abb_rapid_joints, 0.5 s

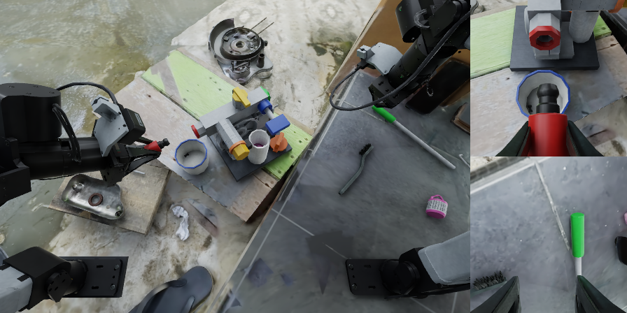R joints 4 106 90 -63 13 -32, 390 -359 265, 20 -21 -96, 55 -78 29, 40. L joints -23 59 39 -26 28 25, 237 165 298, 39 -67 -63, -86 -51 1, 23. Camera 54 0 692, 39 0 -92, 0 -100 0
T_ROB_R: MoveAbsJ [4.2,105.8,89.5,-62.8,13.2,-32.4], vmax, fine, tool0;
T_ROB_R: g_MoveTo 40.4;
T_ROB_L: MoveAbsJ [-22.5,59.0,39.4,-26.3,28.2,25.2], vmax, fine, tool0;
T_ROB_L: g_MoveTo 23.4;

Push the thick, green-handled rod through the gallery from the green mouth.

T_ROB_R: MoveAbsJ [-5.7,136.0,125.8,-86.8,15.1,-45.4], vmax, fine, tool0;
T_ROB_R: g_MoveTo 39.8;
T_ROB_L: g_MoveTo 0.0;
